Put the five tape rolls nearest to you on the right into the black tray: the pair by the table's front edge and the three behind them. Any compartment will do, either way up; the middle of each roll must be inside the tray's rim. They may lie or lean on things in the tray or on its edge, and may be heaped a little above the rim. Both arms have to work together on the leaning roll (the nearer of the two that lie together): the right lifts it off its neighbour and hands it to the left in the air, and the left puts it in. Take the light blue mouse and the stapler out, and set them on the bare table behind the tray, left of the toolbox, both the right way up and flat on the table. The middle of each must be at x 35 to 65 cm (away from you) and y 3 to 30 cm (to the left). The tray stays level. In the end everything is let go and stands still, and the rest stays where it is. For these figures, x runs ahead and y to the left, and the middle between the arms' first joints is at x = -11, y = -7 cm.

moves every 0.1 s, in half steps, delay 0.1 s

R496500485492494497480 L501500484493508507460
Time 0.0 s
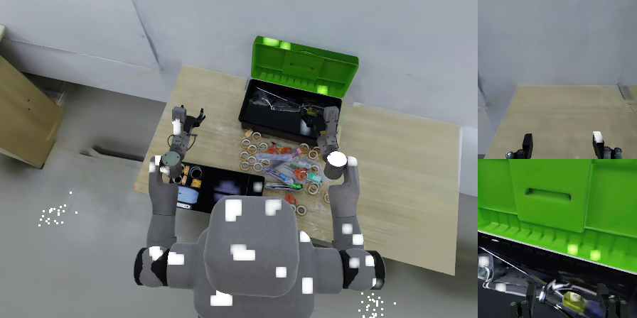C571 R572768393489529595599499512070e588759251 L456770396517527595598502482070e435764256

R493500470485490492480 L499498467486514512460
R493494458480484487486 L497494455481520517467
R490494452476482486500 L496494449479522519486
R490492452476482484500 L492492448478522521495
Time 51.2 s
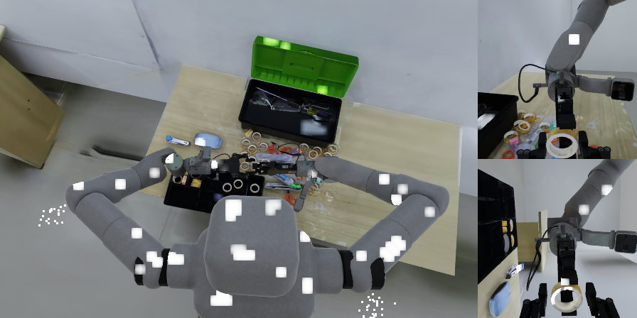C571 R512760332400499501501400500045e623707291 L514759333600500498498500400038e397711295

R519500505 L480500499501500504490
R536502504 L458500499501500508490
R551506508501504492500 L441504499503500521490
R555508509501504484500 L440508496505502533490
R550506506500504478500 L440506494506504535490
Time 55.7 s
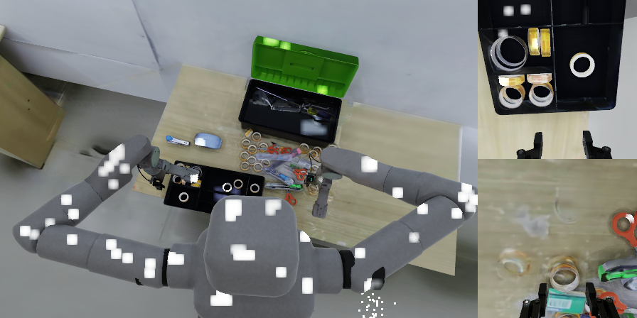C571 R571795325500600500402500520045e629689287 L430779330501600500479500402047e383692271

R503500505 L472496522
R503500505 L475496518
R504500503 L477496517
R504500503 L482496513
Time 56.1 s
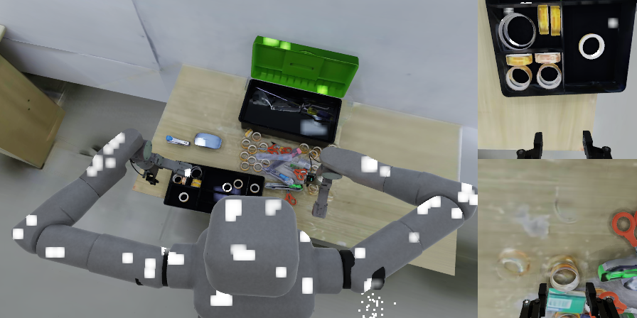C571 R572795326500600500402500521045e629689287 L425778334501600500479500402047e383691270

L486498510e501486504
L486498510e501484504
L484496512
L486496510
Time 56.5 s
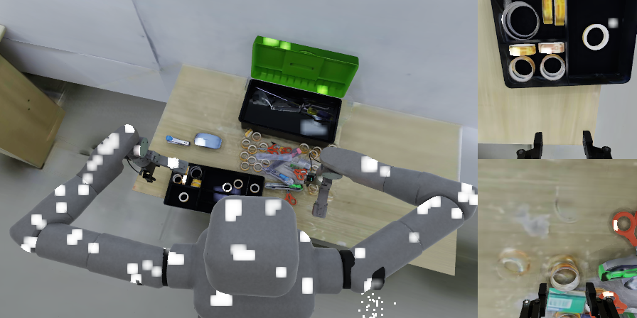C571 R572795326500600500402500521045e629689287 L423778336501600500479500402047e383690271

Re497492506 L491498507
Re497492506 L493500503
R499498504
R497498504
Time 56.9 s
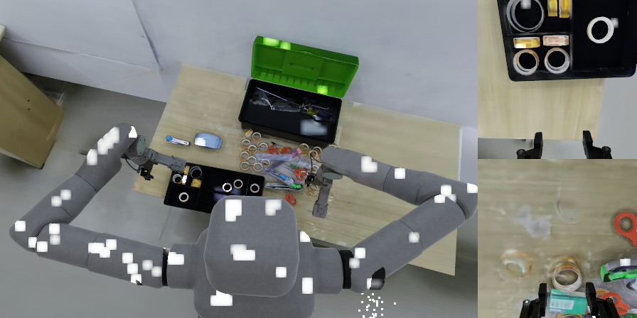C571 R572795325500600500402500521045e628689287 L421778337501600500479500402047e383690271

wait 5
R500516500
R499532496
R499536492
R499532492
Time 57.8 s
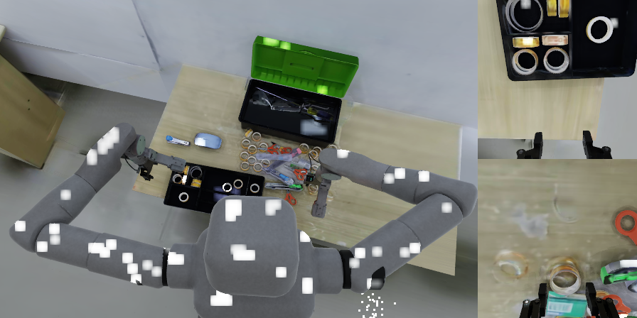C571 R572799326500600501402499521045e628689289 L421778337501600500479500402047e383690271

R501518496498500500475
R501508496498500500475
R501502496500500500483
R501502496500500500486
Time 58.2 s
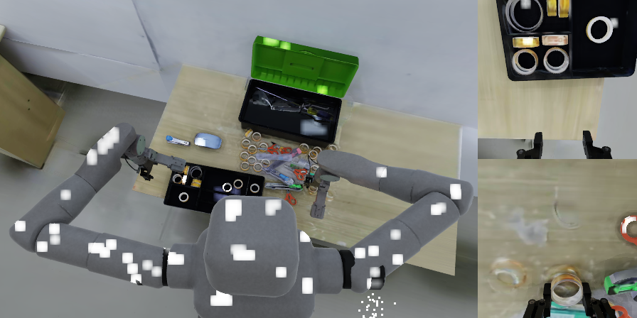C571 R572801326500600501402500521034e627691290 L421778337501600500479500402047e383690271

R501502496500500500486
R501502496498500500486
R501502496
R501502496
R501478496
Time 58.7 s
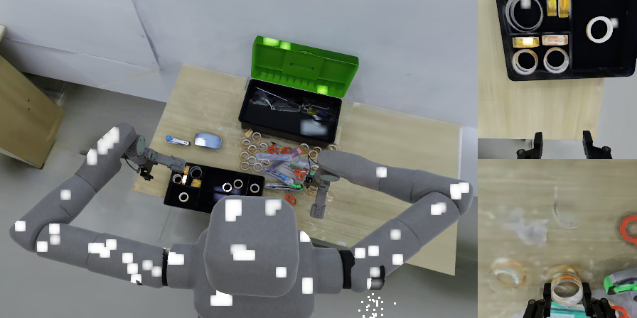C571 R572801326500600500402499522034e627690289 L421778337501600500479500402047e383690271

R501456496
R499434504
R499426506
R499452508
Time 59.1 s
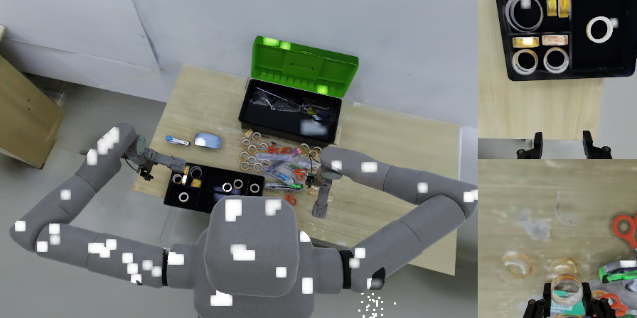C571 R572790325500600499402500522034e629687287 L421778337501600500479500402047e383690271

R499482508
hold
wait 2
R471498501
R442496505
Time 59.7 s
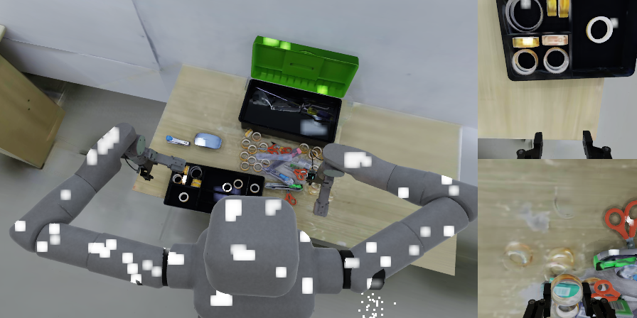C571 R570788326500600500403500523034e628686287 L421778337501600500479500402047e383690271

R447498504
R447500504
R437500504
R422498506
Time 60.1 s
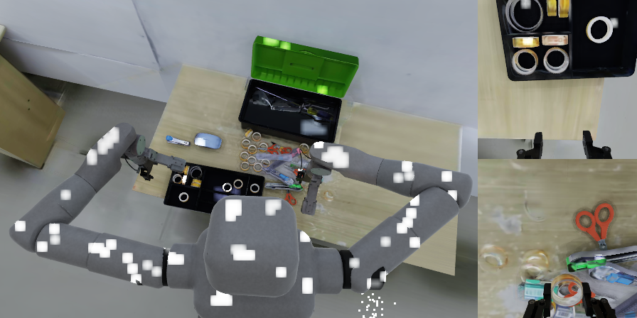C571 R558788327500600500403500522034e623686295 L421778337501600500479500402047e383690271

R451500502
R451500504e459488540
R439500504e446486548
R423496510
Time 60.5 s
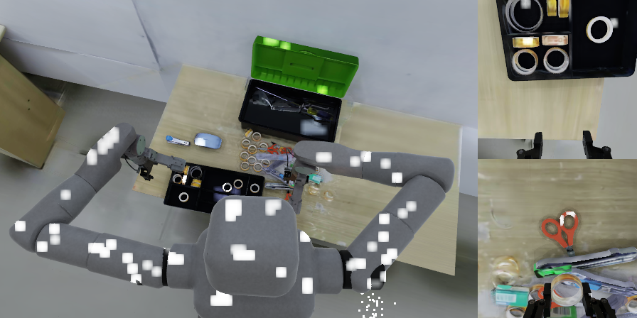C571 R547788327500600499403500523034e615686303 L421778337501600500479500402047e383690271

R452498507
R452500507
R440500507
R422498506e429492541
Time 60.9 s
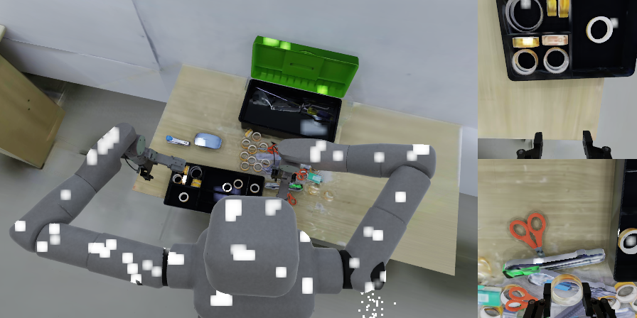C571 R536787329500600500402500522034e605685310 L421778337501600500479500402047e383690271

R451500502e449484528
R452498507
R440498509
R422498508
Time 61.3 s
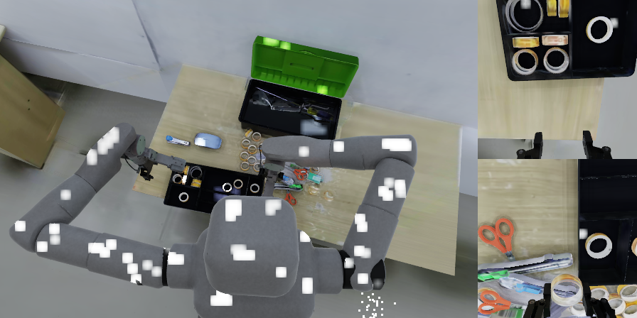C571 R523786330500600500402500522034e593684316 L421778337501600500479500402047e383690271

R451500502
R451500502e447488516
R439500504e432488517
R423496512
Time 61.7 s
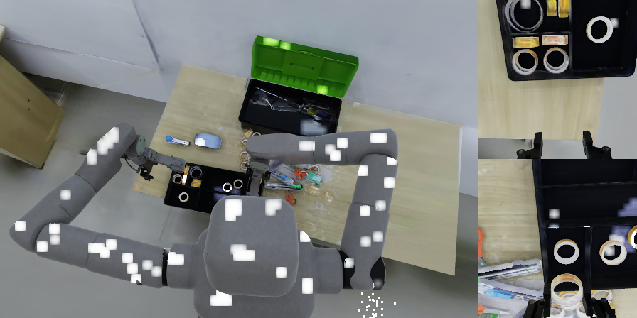C571 R513786331500600499402500522034e584685319 L421778337501600500479500402047e383690271

R450498506
R451500502
R439500504
R420498503
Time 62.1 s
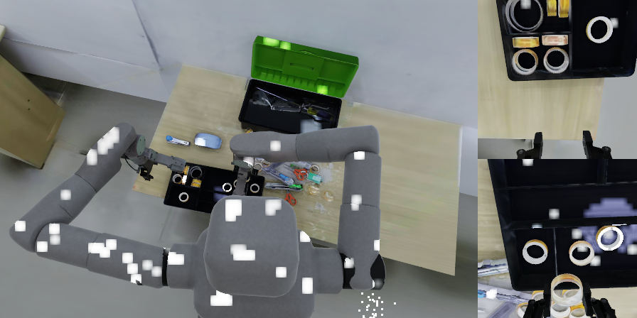C571 R502786333500600500402500522034e573685321 L421778337501600500479500402047e383690271

R449500500e451500502
R449500500e451500500
R440498509
R422496506
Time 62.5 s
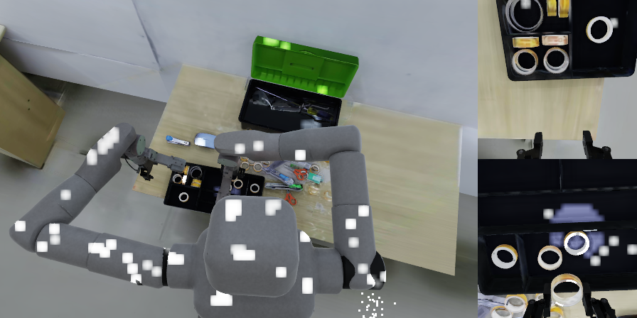C571 R491785334500600500402500522034e563686321 L421778337501600500479500402047e383690271

R449500500
R460526498
R459548502
R470556497
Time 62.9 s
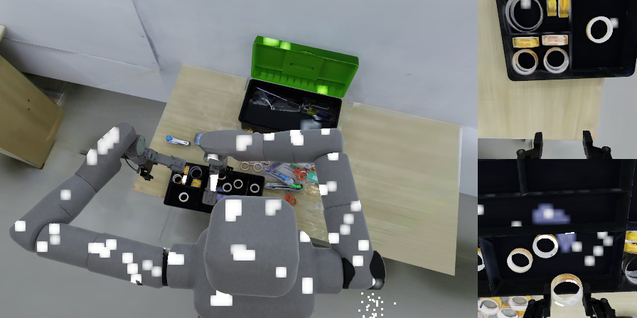C571 R482788337501600503402500521034e555692320 L421778337501600500479500402047e383690271

R485556481493502503490
R496544487
R497532493
R497518493498500500514
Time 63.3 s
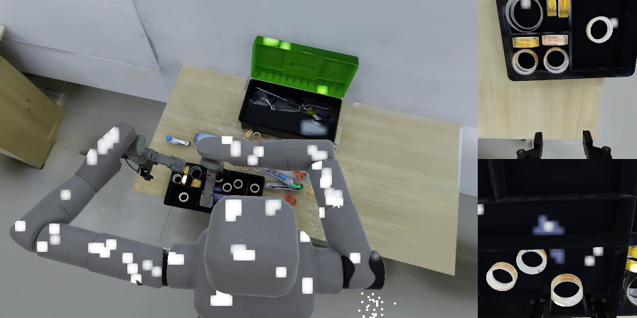C571 R480797335500600501402500521034e553703319 L421778337501600500479500402047e383690271

R497508495500500500510
R495504493498500502508
R499502496
hold
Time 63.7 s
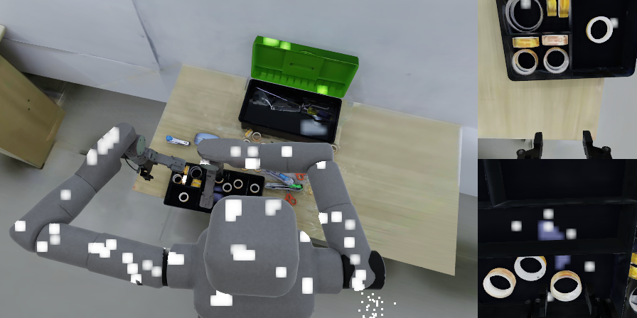C571 R480798334500600500402500521043e553705319 L421778337501600500479500402047e383690271

hold
R500480498
R500460498
R499436504
R499426506e504436511
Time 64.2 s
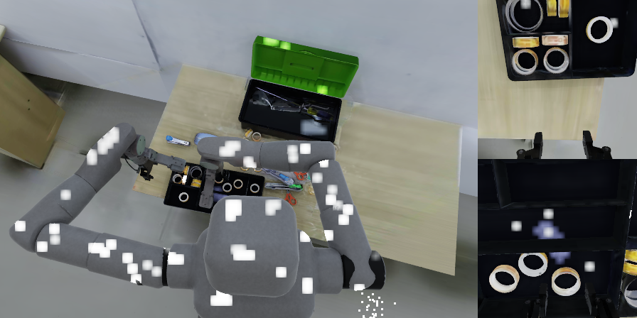C571 R480791333500600499402500521044e554701320 L421778337501600500479500402047e383690271

R499430506e501432508
R502438512
R501466508
R499488506
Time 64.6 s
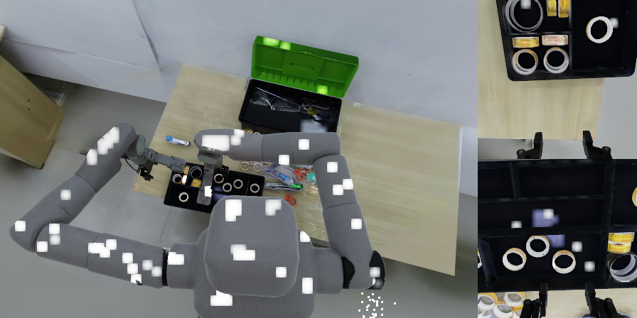C571 R479780334499600500402500521044e555693321 L421778337501600500479500402047e383690271

hold
hold
hold
hold
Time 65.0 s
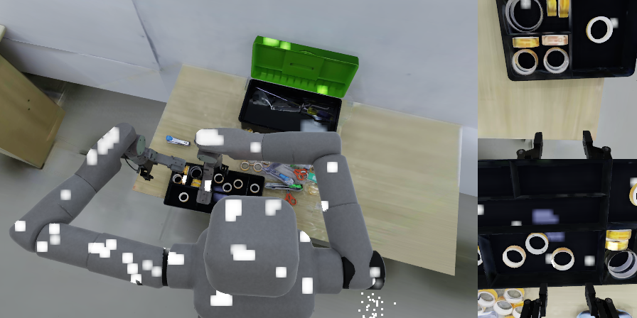C571 R479780334499600500402500521044e555692321 L421778337501600500479500402047e383690271

hold
hold
hold
hold
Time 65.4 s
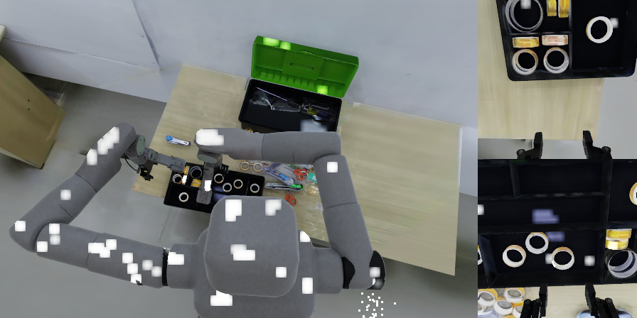C571 R480780334500600500402500521044e555692321 L421778337501600500479500402047e383690271

hold
hold
hold
hold
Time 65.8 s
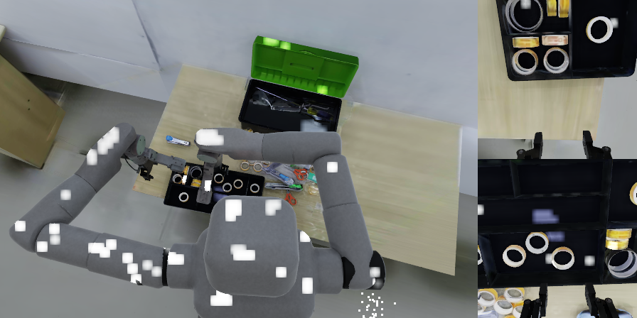C571 R480780334500600500402500521044e555692321 L421778337501600500479500402047e383690271

done
